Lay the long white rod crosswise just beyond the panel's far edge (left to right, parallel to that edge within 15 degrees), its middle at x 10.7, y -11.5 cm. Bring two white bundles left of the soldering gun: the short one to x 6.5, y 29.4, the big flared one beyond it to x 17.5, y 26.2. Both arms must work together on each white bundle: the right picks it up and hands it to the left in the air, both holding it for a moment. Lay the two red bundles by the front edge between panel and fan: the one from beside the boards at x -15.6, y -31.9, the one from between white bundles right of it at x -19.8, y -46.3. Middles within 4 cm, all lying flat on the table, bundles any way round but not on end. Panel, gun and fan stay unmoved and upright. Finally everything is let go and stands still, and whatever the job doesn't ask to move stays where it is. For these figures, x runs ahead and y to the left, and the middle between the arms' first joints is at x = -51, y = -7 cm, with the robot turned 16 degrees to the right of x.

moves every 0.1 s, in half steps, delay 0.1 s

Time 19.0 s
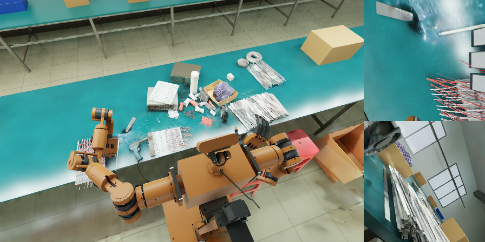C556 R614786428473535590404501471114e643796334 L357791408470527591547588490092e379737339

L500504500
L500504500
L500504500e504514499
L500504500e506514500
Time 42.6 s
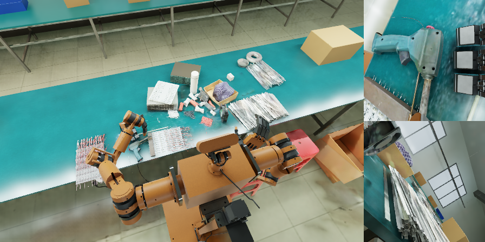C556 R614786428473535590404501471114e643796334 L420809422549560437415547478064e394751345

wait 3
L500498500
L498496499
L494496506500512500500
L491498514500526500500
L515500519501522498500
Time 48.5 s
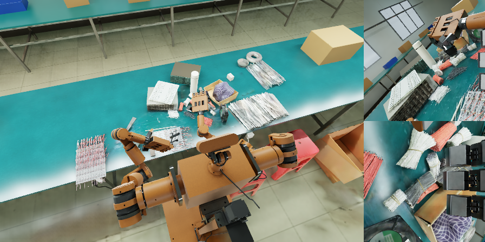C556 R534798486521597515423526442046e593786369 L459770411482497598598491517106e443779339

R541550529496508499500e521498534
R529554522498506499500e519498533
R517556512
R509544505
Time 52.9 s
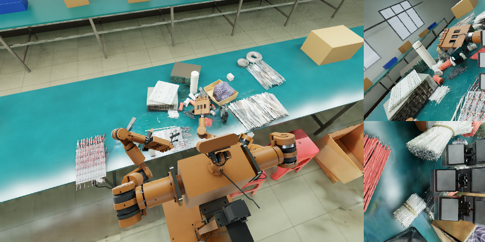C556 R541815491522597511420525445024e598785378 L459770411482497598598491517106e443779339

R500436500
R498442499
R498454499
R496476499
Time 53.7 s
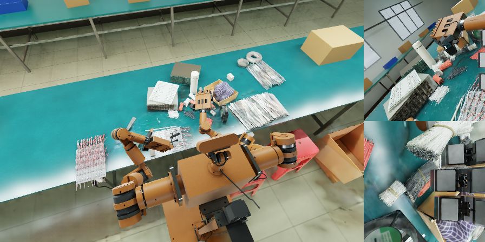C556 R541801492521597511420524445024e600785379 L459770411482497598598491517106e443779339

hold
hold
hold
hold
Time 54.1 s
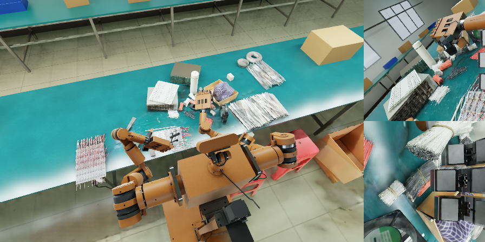C556 R541800492522597511420524445024e600785379 L459770411482497598598491517106e443779339

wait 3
R494488494497494503500 L508500502
R486476490494490505500 L513500506
R476462484491484510500 L519502508
R469448480490478514500 L522502509e469508491
R458446468487472515500 L526502512e462508488
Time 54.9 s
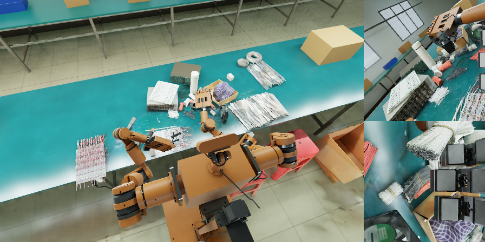C556 R538793489517598508425518437024e602786378 L462771412482497598598491517106e444779339

R449440461484468518500 L529502513
R444448451481466519500e525498520 L535502515
R441456446481466519500e530494532 L540502519e484500497
R437468439481466519500 L540504519e474500496
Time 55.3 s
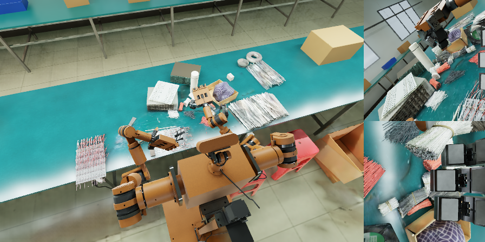C556 R527782480504600499440501420024e606787379 L469772415483497598598491517107e441780337

R436476436481466519500 L541502517
R437482434481466519500 L537502516
R437482432484466518500 L533504514
R440484431485468516500 L531502514e492496504
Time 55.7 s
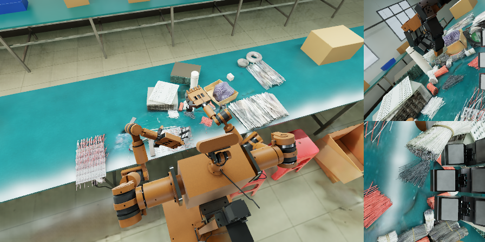C556 R514777467492599485463483409024e611785385 L477773419483497598598492517107e439779337

R440484431485470516500e522488532 L529502513e488496505
R446490431488476513500e512490523 L524502512
R453494435491482508500 L520502510
R461498444494486506500 L518500510
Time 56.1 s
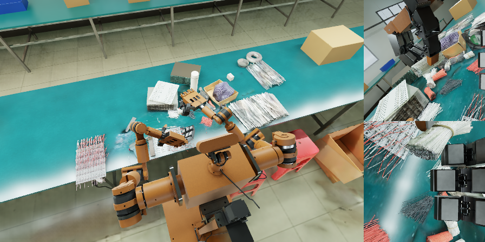C556 R502774453486595473484471406024e614784389 L483773421483497598598491517107e439779338

R471500453494490505500 L517500507
R476500463496494505500 L513500504
R483500474497496503500 L511500504e487498502
R491500487 L505500504e485498502
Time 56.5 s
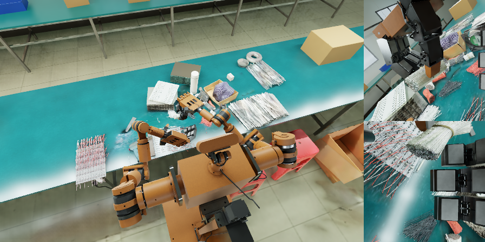C556 R497774445485594469491468406024e613784388 L486773422483497598598491517107e441778339

R497500495
hold
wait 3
L499492516499502496500
L497484530499506491500
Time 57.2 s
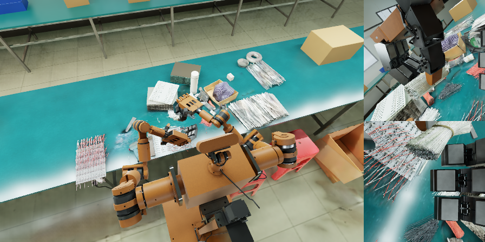C556 R496775442485594468492467406024e612785387 L487773423483497599598491516107e439777340

L497480543499508491500
L497478551499508491500
L497484545500504494500
L499490535
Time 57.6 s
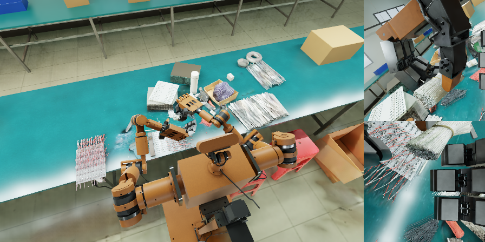C556 R496775442485594468492467406024e612785387 L486770433488499599598486512107e438772346

L507496519500500500460e488486513
L513500506500500500460e489494503
L514500502500500500488
L513504500500500500481
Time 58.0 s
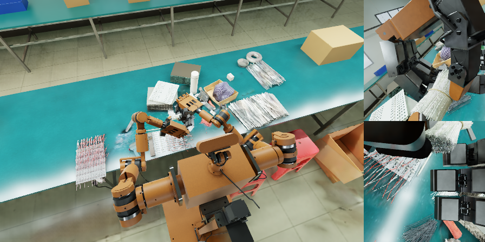C556 R495773442485594469493467406024e612785387 L488769436488499599598484512059e437769348

L508502500
L506502502
hold
hold
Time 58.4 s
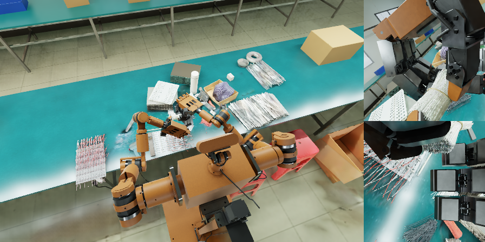C556 R495774442485594469492467406024e612785387 L488769437487499599598485513049e437769348

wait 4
L503498499500500500494
L501500498500500500494
L500500500
hold
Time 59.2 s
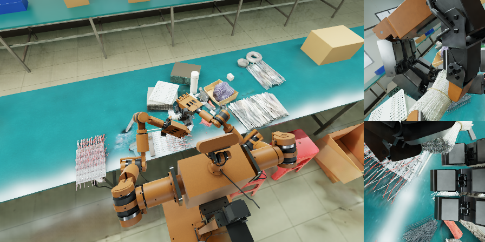C556 R495774442485594469492467406024e612785387 L489769437487499599598485513043e437769348

hold
R500500500500500500533
R500500500500500500533
R500500500500500500508
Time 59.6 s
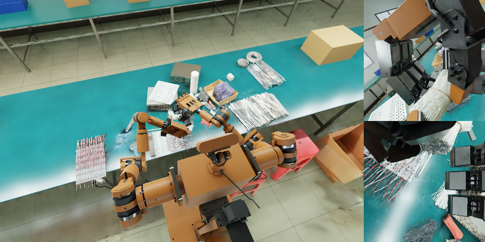C556 R495774442485594468492467406053e612785387 L489769437487499599598484512043e437769348

hold
hold
hold
hold
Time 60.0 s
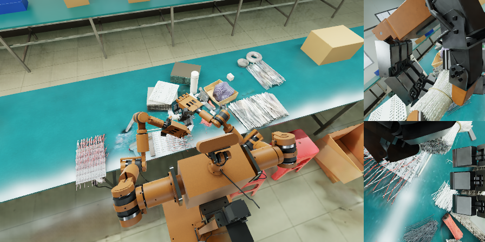C556 R495774442485594468492467406056e612785387 L489769437487499599598484513043e437769348

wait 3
R500478500 L501520496
R500458500 L504540493
R500430500 L489554480497496497500
R500404500 L472564468494492494500
R531408522 L438538456488488490500
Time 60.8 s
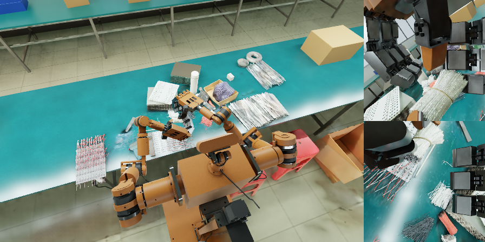C556 R496763442485594468491467406056e610781392 L489778433486501599598483514043e436774343

R560418542e530456564 L412506448485484487500
R589460559e568476552 L405496448486480485500
R606500570501500498500 L405494448486480485500
R604524570505506489500 L402498453486480485500e462518467
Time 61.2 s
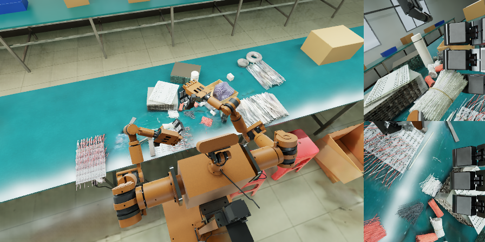C556 R506748450484594469493467406056e613774402 L473780425475511596593476527043e432781335

R597536566510512480500 L401500461484478483500e461514471
R574550550513518471500 L400502471483476482500
R555560538518524462500 L400504477483476482500
R542566532521526458500 L399508488483476480500
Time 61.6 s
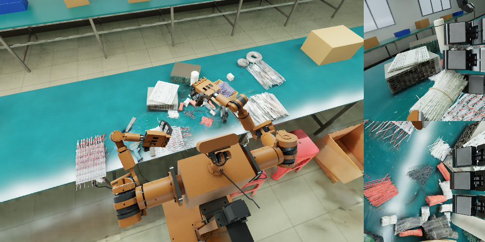C556 R529759465499597478477478405056e627773405 L449780416460529587582469548043e424784329

R535564528522526457500 L399510494483476480500
R534566525520526456500 L399510494481474481500
R536568526520526456500 L399510496481474481500
R535564528522526457500e458520472 L401510496481476480500
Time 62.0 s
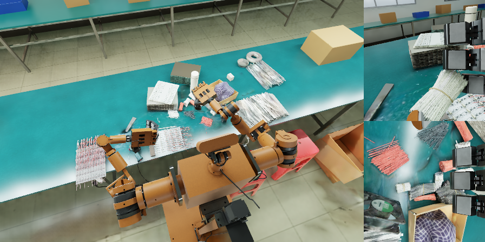C556 R536773470528595490456503410056e621775403 L427783414451548573566467567043e417783328

R534562525522526457500e458520468 L401508496481474480500
R529560522519522460500 L401508496483474482500
R529554522518520464500 L400510498481474481500
R522544517515518471500 L400510498481474480500
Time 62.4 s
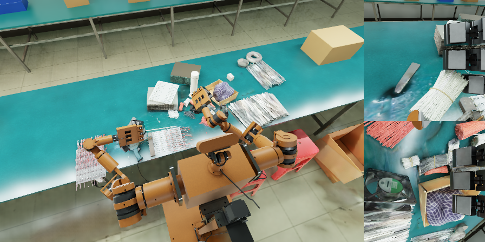C556 R544787476556583496447532422056e613778398 L406786412447565554547470583043e408780329

R519534514514514475500 L398508498483474480500
R515524511510510480500 L399512496481474481500
R508518507506508487500 L399514496481474481500
R503510503502504494500 L414540494486482485500
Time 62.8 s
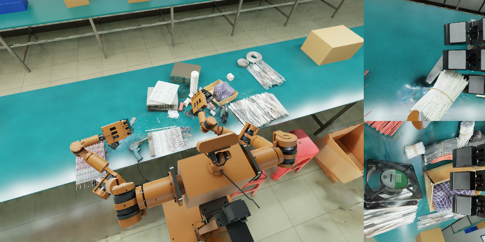C556 R548794478569573496446547430056e609779396 L385788412449579534526477594043e398774330

Re496508486 L425562491492488491500
Re498508487 L449568490495494496500
L466568489
L480556492
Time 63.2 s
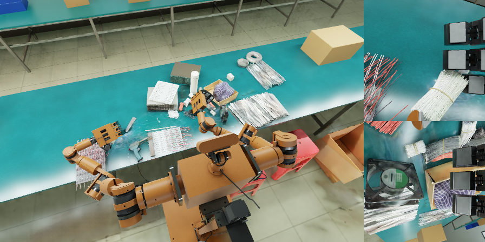C556 R548795479570572496446549431056e607779394 L370800411451584525517481597043e390769328

L487544494
L492534498
L496528499
L500516500
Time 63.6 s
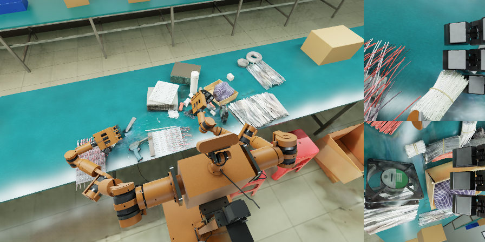C556 R548795478570572496446548431056e607779394 L368810409452584525517481597043e388768326

L500502500
hold
hold
R504502499499488496511 L498500499500500500540
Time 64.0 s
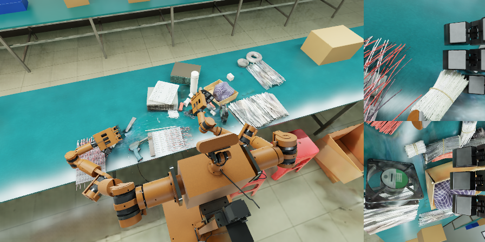C556 R548795478570572496446548431056e608779394 L368810409452584525517481597043e388768326

R509506499496478492511 L499500497500500500540
R515514498493466487500 L499500496500500500525
R521520500491454482500 L497500495500500500514
R527524502488446477500 L497482497
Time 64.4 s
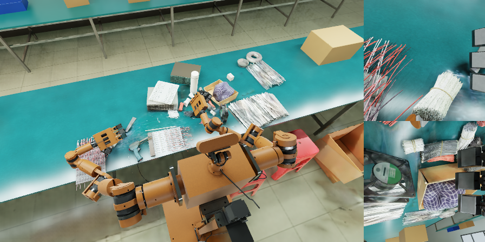C556 R549796478574567506461550423066e617781395 L368810410451584525517481597093e388768326

R530526499486440477500 L499464497
R530524499488442479500 L498446499
R526524498489448482500 L498434499
R521516500490458484500e585444524 L498432499
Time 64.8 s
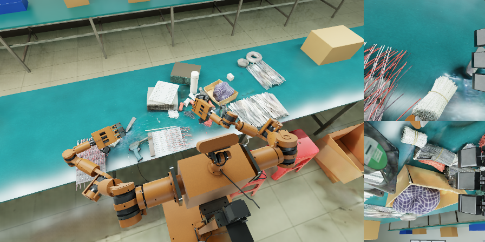C556 R554801478575555537511544411066e648772404 L367803409451584524517482597096e388768327

R517514499491466487500e561450519 L500438500
R511512497492476491500 L500450500
R510506501494482494500 L498460499
R506502502497490497500e515490500 L498478499
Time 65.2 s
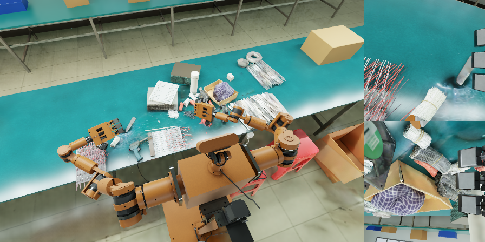C556 R557803477569550552536538415066e661762409 L367791409451584524517482597096e387766329

Re501512490 L500494500
R499504496
hold
hold
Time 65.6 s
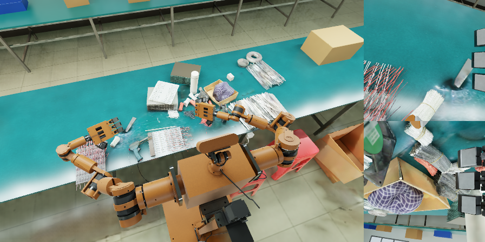C556 R558803478569549554539537416066e663760409 L367788409451584525517481597096e387765329

R512510502
R524522503
R532530506500502500500e520522470
R536532507e519526466
R529536503
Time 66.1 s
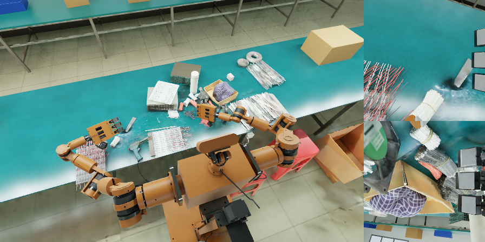C556 R562807479569548554540538416066e665762406 L367788409451584525517481597096e387765329

R523528507
R516522509
R512520508e502518482
R506510502e499520483
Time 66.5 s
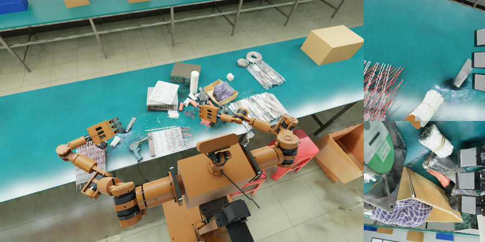C556 R568814481569549553539537416066e668763403 L367788409451584525517481597096e387765329

R501506496
hold
hold
hold
R500500500499502502484
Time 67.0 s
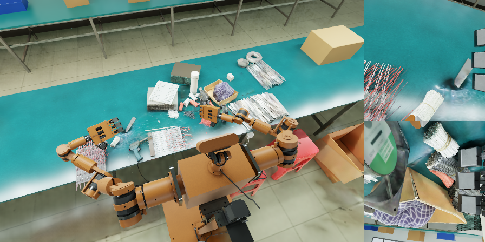C556 R569814481569549553538537415066e668765401 L367788409451584525517481597096e387765329

R499500502499502502484
R501502503500500500485
R501500504500500500482e492520485
R501498504e492522485
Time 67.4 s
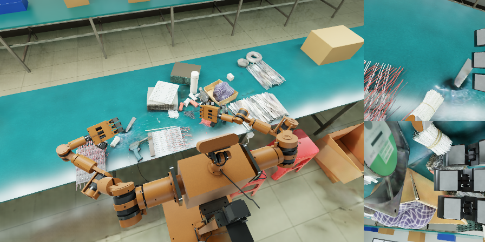C556 R569814482569549553538537415032e668766401 L367788409451584525517481597096e387765329

R497504495
R496498499500496500500
R494494498500492500500
R486494498499488502500e504488508
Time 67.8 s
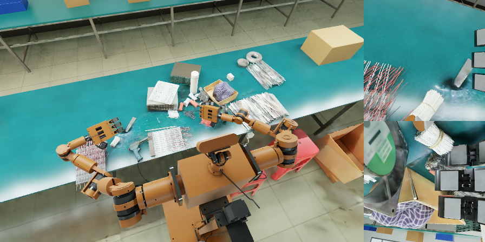C556 R568815481568549554540537416032e668767400 L367788409451584525517481597096e387765329

R479494500499484502500e502484513
R470498503497482503500
R464500508497478501500
R464504510496480501500
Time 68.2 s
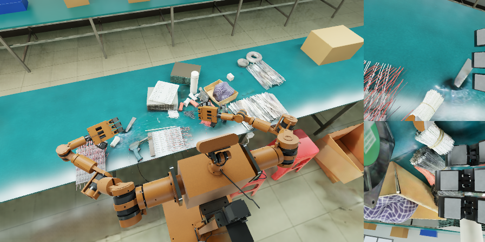C556 R563813482560548564552538423032e668763404 L367788409451584525517481597096e387765329

R464506508494484505500
R478506504497492503500e472540481
R492510498e480538477
R500504500
